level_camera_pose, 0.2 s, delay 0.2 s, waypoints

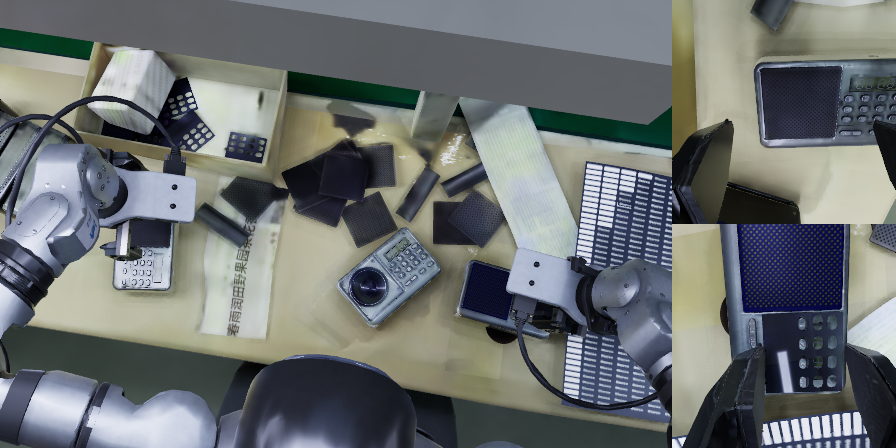R 231 891 77, -33 94 7, 30 3 95, 43. L -223 866 167, 11 99 -2, -4 -2 -100, 79. Camera 935, 0 98 18, 100 0 0
R558723269467594507530503595043 L444717292511599498496498400079

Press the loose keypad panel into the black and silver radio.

R558723269467594506529505595053 L444716292511599498495499400080
